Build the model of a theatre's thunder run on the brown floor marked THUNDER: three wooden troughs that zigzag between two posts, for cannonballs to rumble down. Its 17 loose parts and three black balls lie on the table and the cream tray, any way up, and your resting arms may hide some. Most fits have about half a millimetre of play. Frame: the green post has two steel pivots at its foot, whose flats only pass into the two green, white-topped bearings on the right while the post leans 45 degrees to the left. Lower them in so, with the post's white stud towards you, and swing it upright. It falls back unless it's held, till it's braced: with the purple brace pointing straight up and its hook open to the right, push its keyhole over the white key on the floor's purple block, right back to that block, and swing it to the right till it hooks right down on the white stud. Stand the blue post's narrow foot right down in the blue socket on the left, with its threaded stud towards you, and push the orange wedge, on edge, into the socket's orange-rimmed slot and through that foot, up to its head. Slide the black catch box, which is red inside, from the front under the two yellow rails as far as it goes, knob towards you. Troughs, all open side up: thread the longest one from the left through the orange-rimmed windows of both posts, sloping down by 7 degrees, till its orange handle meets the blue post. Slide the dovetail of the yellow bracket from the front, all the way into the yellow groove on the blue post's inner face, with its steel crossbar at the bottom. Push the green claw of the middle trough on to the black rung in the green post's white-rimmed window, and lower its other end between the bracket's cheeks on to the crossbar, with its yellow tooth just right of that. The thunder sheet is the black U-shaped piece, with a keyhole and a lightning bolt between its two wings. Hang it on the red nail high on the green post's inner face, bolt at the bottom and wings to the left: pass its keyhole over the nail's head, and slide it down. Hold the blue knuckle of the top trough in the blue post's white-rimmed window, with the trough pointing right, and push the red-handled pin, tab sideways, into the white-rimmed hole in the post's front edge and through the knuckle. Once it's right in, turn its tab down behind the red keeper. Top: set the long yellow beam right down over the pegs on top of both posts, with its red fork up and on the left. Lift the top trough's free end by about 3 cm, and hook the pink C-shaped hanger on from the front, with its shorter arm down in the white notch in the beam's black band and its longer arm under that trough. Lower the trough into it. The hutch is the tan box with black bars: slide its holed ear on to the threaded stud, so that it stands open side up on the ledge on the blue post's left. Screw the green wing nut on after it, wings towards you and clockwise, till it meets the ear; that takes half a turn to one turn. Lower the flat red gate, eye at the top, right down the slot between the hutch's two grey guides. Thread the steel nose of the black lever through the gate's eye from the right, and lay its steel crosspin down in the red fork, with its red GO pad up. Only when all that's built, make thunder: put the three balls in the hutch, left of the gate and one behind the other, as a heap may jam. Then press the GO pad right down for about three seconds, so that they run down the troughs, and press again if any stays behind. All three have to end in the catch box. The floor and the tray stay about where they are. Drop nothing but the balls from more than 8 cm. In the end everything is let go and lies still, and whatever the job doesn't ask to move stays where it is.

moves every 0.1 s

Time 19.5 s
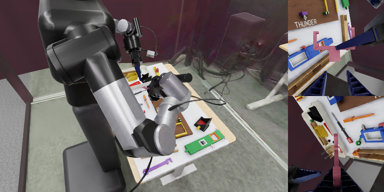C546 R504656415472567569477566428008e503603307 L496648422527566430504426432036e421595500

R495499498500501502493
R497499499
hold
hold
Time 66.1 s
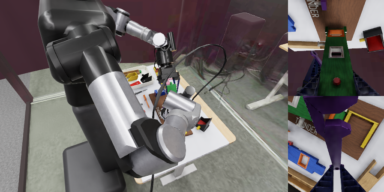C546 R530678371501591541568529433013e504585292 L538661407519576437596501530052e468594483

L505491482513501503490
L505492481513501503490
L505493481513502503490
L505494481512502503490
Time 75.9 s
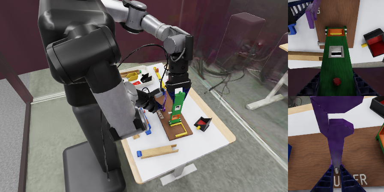C546 R528691411574560529526513404013e486620331 L543656390508596474596500528052e490578456

R500500498510499503490
R500501498510499503490
R500500498510500503490
R500501498510500503490
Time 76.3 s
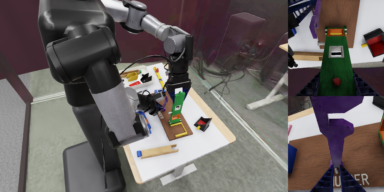C546 R528692410572558538526528408013e486619325 L543656390508596474596500528052e490578456

R500501498510500504490
R500501498510500504490
R500501498510500503490
R500501498510500503490
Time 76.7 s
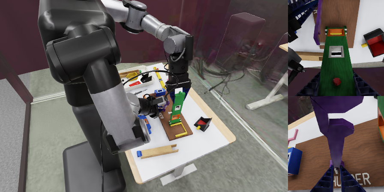C546 R529692410569555546524543413013e486617319 L543656390508596474596500528052e490578456

R500501498510500503490
R500501498510500503490
R500501498510500504490
R500501498510499504490
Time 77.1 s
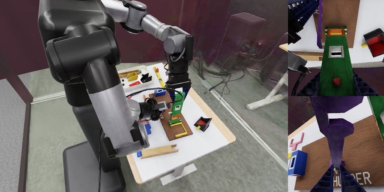C546 R529692409567551554521557420013e486616315 L543656390508596474596500528052e490578456

R500501499510499503490
R500501499508500502490e492500495
R499501499506500502490
R499501499503500501490
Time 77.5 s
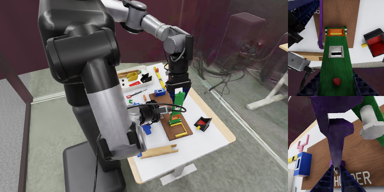C546 R529693408565547559520565427013e484615313 L543656390508596474596500528052e490578456

hold
hold
hold
R499500500502500501490
hold
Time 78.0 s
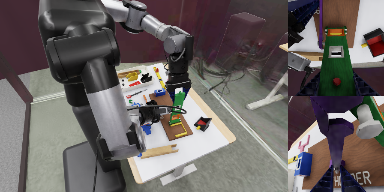C546 R529693408565546560520566428013e484615313 L543656390508596474596500528052e490578456

R500501500503500501490
R500501500504500501490
R500501499504499501490
R499500499504499501490
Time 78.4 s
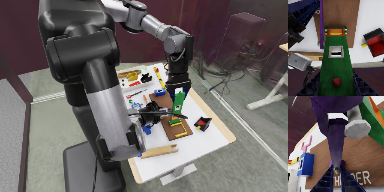C546 R529693408564544563519571432013e484615312 L543656390508596474596500528052e490578456

R499501499503500501490
R500501500503500501490
R500501500504500501490
R500501500504500501490
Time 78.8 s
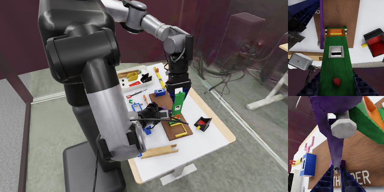C546 R529693408564541565517575436013e484615312 L543656390508596474596500528052e490578456

R500500499503500501490
R500500500502499500490
hold
hold
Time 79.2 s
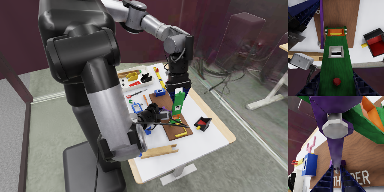C546 R529693408563540567517577438013e484615312 L543656390508596474596500528052e490578456

hold
hold
R500500500500500500514 L500500500500499500514
R500500500500500500508 L500500500500499500508
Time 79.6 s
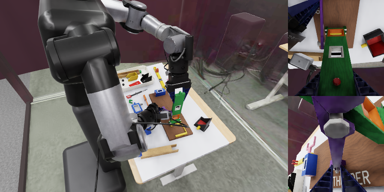C546 R529693408563539567517577438018e484615312 L543657391508596474596500528056e490578456

R500500500500500500506 L500500500500500500506
hold
hold
L500499498
L500499498
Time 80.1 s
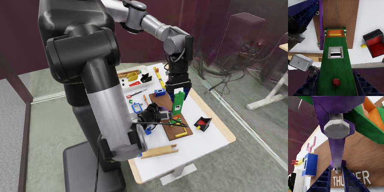C546 R529693408563539567518577438021e484615312 L543657391508596474596499528060e490578456

L499499498
L499499499
hold
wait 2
R498499497 L500496500499499500506
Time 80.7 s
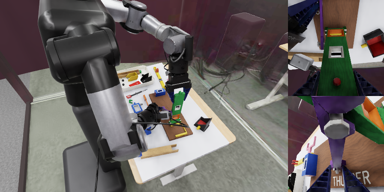C546 R529693408563539567518577438021e484615312 L543656391508596474596499528060e490578457

R496498496 L500492501499499500506
R491496491 L499485504499500500505
R488493487 L499478506
R490486485 L504476515500501500500
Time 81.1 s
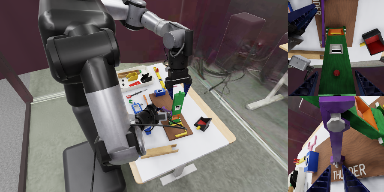C546 R526690404563540567517577438021e483613308 L542651393508596474596500528065e490575460

R493480487 L507477521500502499500
R501472491 L510482530500505498500
R507467495 L509486531499508497500
R508471498 L509491526499506497500
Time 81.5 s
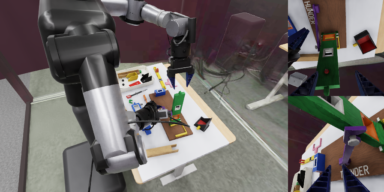C546 R526680401563540566517576438021e484607300 L546644404509596473598497519065e489572467

R506470501 L505495522499507497500
R506467502 L501496520499510497500
R507465503 L501496521499510497500
R506465505 L499497516499511496500
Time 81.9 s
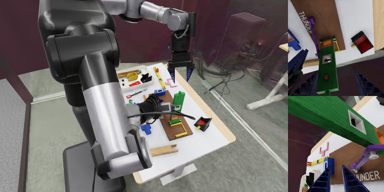C546 R528668401563540566517576438021e487602296 L547643413509595471600492505065e487571473

R505463506 L498499514499511495500
R504464507e505491494 L497499511498511496500
R505464509e506493497 L495499509498513495500
R505464510 L494500511499515494500
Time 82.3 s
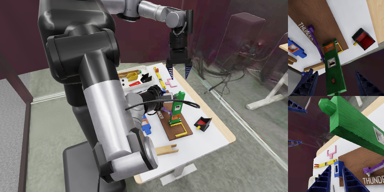C546 R529654404563540566517576437021e490599293 L546643418511594467598484486065e484572478

R504475508 L496500507499509496500
R503484506 L496500505499509495500
R504489504 L493501505499515493500
R503491504 L491503507499517493500
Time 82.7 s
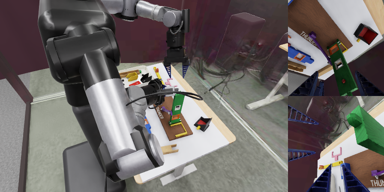C546 R530648406563540567517577438021e493597294 L543643421512593465591476467065e481573482

R502495502 L490502505499516493500
L490502504499516492500
L489503504499517491500
L489504503499516492500
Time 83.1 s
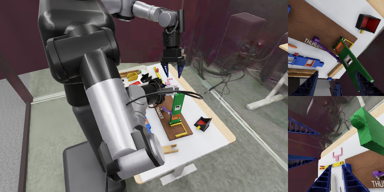C546 R531647406563540567517577438021e494597294 L539645423514591461577465446065e476575487

L489504503499516492500
L489504501499516491500
L488504501499516491500
L488505500500516491500
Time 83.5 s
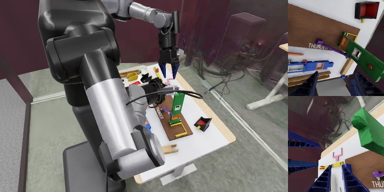C546 R531647406563540567517577438021e494597294 L534647424515589457556456430065e472577491

L489505500500516491500
L488506499500516490500
L487506499500515490500
L486507498500516490500
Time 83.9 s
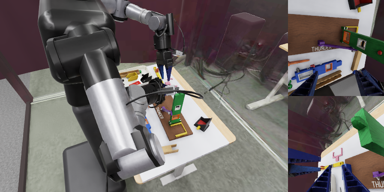C546 R531647406563540567517577438021e494597294 L529649423517586453531450419065e467579494

L487507497500516490500
L486508497500515491500
L486509497500515490500
L486510497501515490500
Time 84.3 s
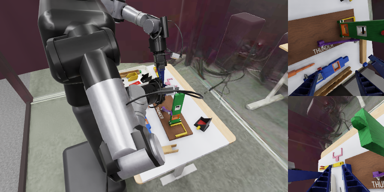C546 R531647406563540567517577438021e494597294 L524653422519584449504448415065e462581497

L485510496501515490500
L485509495500515489500
L485510495501515489500
L485511495501515490500
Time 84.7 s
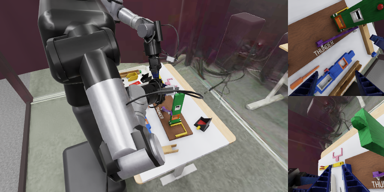C546 R531647406563540567517577438021e494597294 L519656421521581446476450417065e457584499

L485511493501515490500
L485513494501514489500
L484513492501514489500
L484514493501514489500
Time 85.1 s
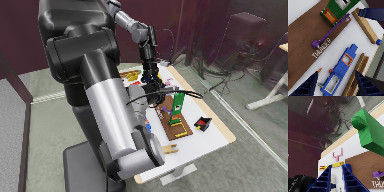C546 R531647406563540567517577438021e494597294 L513661418522579443451458424065e453586499

L484514492501515488500
L484516491501514488500
L484516490501514489500
L484518489501514489500
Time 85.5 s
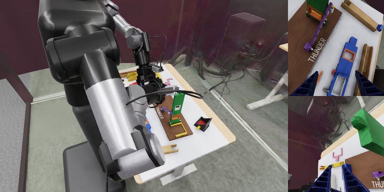C546 R531647406563540567517577438021e494597294 L507668415523576439429471436065e449590499

L484519487501513488500
L483523485501513488500
L483525483501514488500
L485528482501512490500
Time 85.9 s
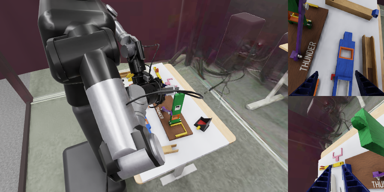C546 R531647406563540567517577438021e494597294 L501677408525573436413487452065e446595497

L487529483501510491500
L490524486501507493500
L493522489501504496500
L496519489501503497500
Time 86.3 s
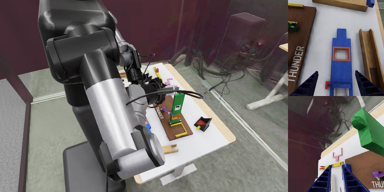C546 R531647406563540567517577438021e494597294 L498686403525571435408496460065e445601492

L497516491500503497500
L497513493
L498511495501501499500
L498508495
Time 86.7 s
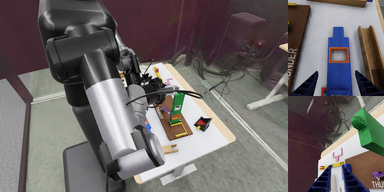C546 R531647406563540567517577438021e494597294 L497691400525571434407499463065e445604489

L499507496500501499500
L500507497
L500506496
L500505496
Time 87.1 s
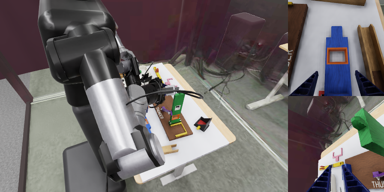C546 R531647406563540567517577438021e494597294 L497694399525571434407500464065e445605488

L500506497
L499504498
hold
hold
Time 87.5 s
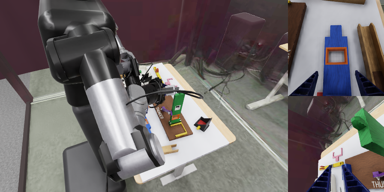C546 R531647406563540567517577438021e494597294 L496695398525571434407500464065e446606486

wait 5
L503506495
L504510490
L504510490
L504508494
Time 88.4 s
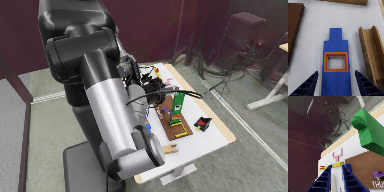C546 R531647406563540567517577438021e494597294 L497698395525571434407499464065e447608483

L503507495
L503506496
L502506496
L503506496
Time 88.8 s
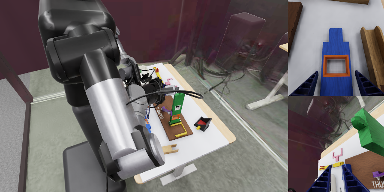C546 R531647406563540567517577438021e494597294 L498701393525571434407499464065e448610480

L503505496
L503504497
L501502499
hold
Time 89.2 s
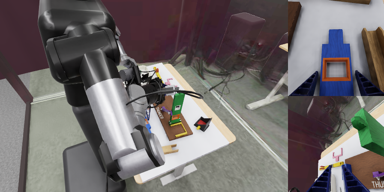C546 R531647406563540567517577438021e494597294 L499702391525571434407499464065e449610479

hold
hold
L500500501500501500460
L500500500500501500460
L501501502500500499460
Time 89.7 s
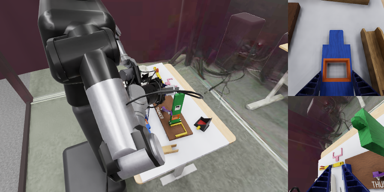C546 R531647406563540567517577438021e494597294 L499702391525570433407499464052e450610479

L501501502500500499460
L500501502501500500460
L500501502501500501460
hold
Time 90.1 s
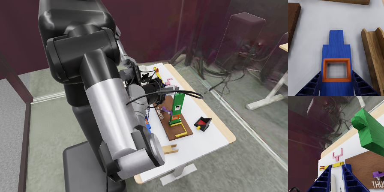C546 R531647406563540567517577438021e494597294 L499701391525570434407500464052e450610479

L500501501
hold
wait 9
L500497501
L500494501
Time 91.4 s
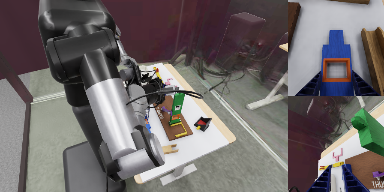C546 R531647406563540567517577438021e494597294 L499701392524571434406500465052e450610479

L500485500
L499477497
L494473495497497501490
L489474495497495503490
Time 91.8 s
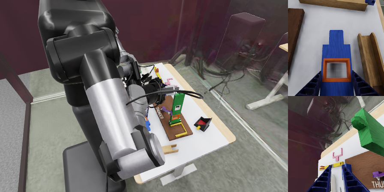C546 R531647406563540567517577438021e494597294 L497694392525572435407498462052e446609482

L485479496496492507490
L486482496494489510490
L490486499494488512490
L495487500494487512490
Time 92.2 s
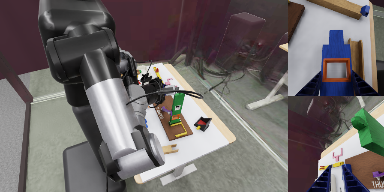C546 R531647406563540567517577438021e494597294 L492688392524571434416481449052e439610484

L499488502494486512490
L499490503494486512490
L501490504494487512490
L502490504494487512490
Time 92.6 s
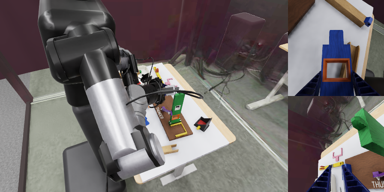C546 R531647406563540567517577438021e494597294 L492685394524571434433463436052e436610485

L504490505495486512490
L504491505495486512490
L505491505494487512490
L505491506494487512490
